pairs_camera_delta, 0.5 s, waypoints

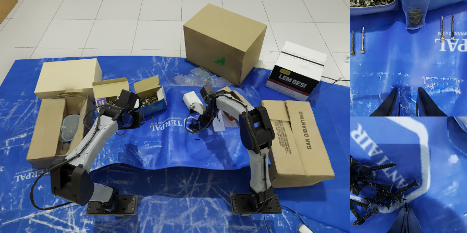R 142 38 1122, -23 49 84, 52 -67 53, 2. L -199 27 954, -3 12 99, 100 -7 4, 17. Camera 988, -1 -54 -84

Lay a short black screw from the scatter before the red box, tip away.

R: position x=+34 y=-44 z=-75 rotation rx=+4.4 ry=+7.5 rz=+12.0 grip=-2 | L: position x=+0 y=+0 z=+0 rotation rx=+0.1 ry=+0.0 rz=+0.0 grip=+1
